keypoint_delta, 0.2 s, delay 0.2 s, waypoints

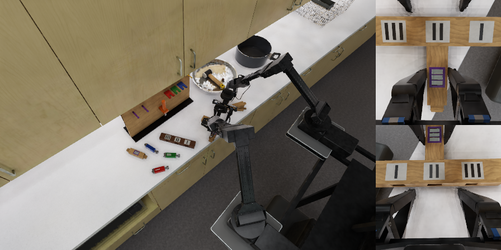R 197 1111 716, -29 71 -64, -91 0 42, 64. L 158 1112 629, 14 95 28, 90 -1 -44, 30. Camera 1132, 0 86 52, 100 0 0

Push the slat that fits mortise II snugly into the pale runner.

R501499505504500498496500502 L462496514494500499524499496
